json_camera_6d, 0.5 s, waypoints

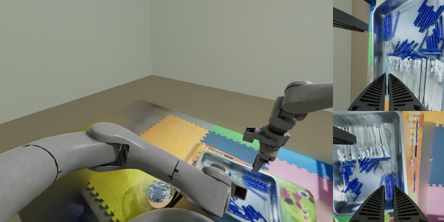R 419 270 636, 2 84 55, 57 -46 68, 21. L 250 300 643, 39 27 88, -32 94 -14, 6. Base. Camera 677, 1 -87 -50
{"right": {"position": [0.419, 0.270, 0.636], "rotation": [-0.820, -0.296, 0.490, 0.572, -0.459, 0.679], "gripper": 0.021}, "left": {"position": [0.250, 0.300, 0.643], "rotation": [0.863, 0.228, -0.451, -0.322, 0.936, -0.143], "gripper": 0.006}, "base": [0.000, 0.000, 0.000]}

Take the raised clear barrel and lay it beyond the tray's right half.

{"right": {"position": [0.356, 0.262, 0.629], "rotation": [-0.818, -0.298, 0.492, 0.575, -0.450, 0.684], "gripper": 0.022}, "left": {"position": [0.263, 0.300, 0.642], "rotation": [0.830, 0.276, -0.485, -0.309, 0.951, 0.013], "gripper": 0.002}, "base": [0.000, 0.000, 0.000]}
